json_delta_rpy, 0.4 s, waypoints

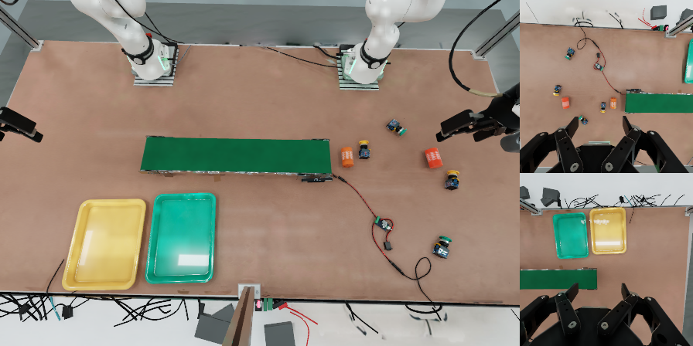R 600 -534 452, 4 1 -100, -3 -100 -1, 89. L 579 491 451, -4 -2 -100, 3 -100 2, 89. Camera 833 27 927, -32 0 -95, -2 100 0

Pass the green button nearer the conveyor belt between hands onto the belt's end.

{"left": {"position": {"x": -32.6, "y": 16.6, "z": -26.2}, "rotation": {"roll": 0.0, "pitch": 0.0, "yaw": 1.9}}}
